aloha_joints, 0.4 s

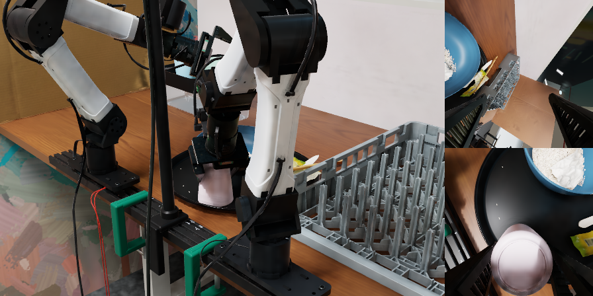R joints 67 80 36 -19 3 3, 133 24 65, 22 40 -89, 88 -47 1, 66. L joints 3 58 34 -2 43 -89, 312 158 242, 70 -63 -32, 42 1 91, 94. Camera -522 -701 546, 63 67 -40, 73 -68 -1
[0.057, 1.018, 0.587, -0.040, 0.755, -1.558, 1.00, 1.165, 1.403, 0.627, -0.327, 0.044, 0.045, 0.70]

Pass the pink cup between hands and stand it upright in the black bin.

[-0.002, 0.981, 0.533, 0.043, 0.740, -1.679, 1.00, 1.158, 1.375, 0.663, -0.354, 0.041, 0.045, 0.43]
